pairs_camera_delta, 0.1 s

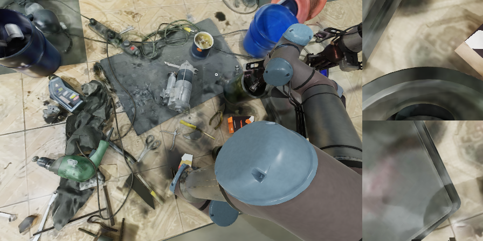R 542 -220 661, -11 21 97, -99 -12 -9, 25. L 351 -151 746, -3 36 93, -70 66 -28, 6. Camera 781, 11 -20 -97

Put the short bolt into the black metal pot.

R: position x=+0 y=+0 z=+0 grip=-1 | L: position x=-1 y=+5 z=+10 rotation rx=-0.1 ry=+0.1 rz=+0.0 grip=-6
